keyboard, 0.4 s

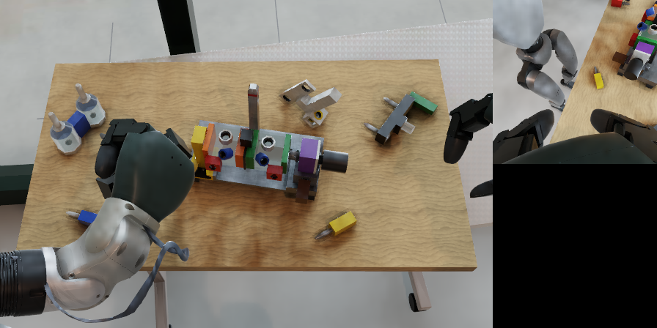R 225 556 275, -59 74 -33, -35 13 93, 39, tips -27 53 125, -25 99 122, -53 37 50. L -151 567 303, -50 67 54, 71 -3 70, 13, tips 16 71 117, 19 91 115, 49 35 46. Camera 803, -3 89 46, 100 3 0

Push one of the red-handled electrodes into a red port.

R> z6 L> d31 s20 e25 j1 x13
